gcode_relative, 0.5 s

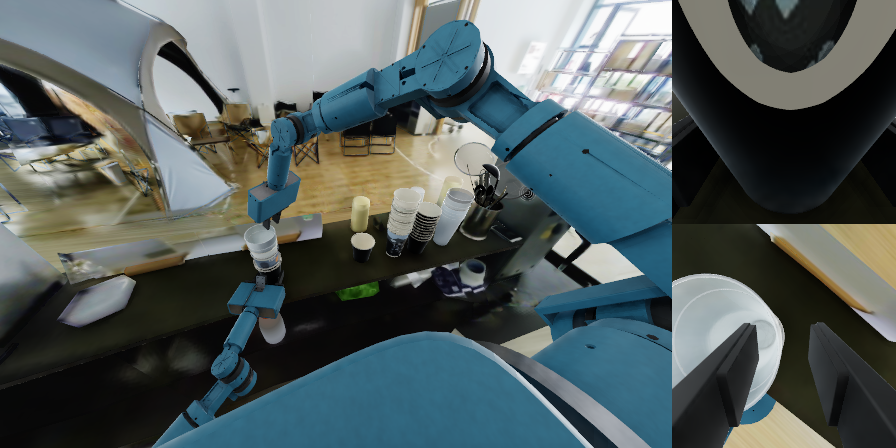R 599 -48 224, 29 20 -94, 52 -85 -2, 29. L 572 -7 24, 86 -49 -17, -49 -87 0, 67. Base. Head -23 40. Camera 54 -24 645, 70 -31 -64, -40 -92 1

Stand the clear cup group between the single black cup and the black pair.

T1 G91 G1 X-3.9 Y4.6 Z-27.1 A-0.1 B0.2 C0.1 S7.7
T2 G91 G1 X0.0 Y0.0 Z0.0 A0.0 B0.0 C0.0 S63.7
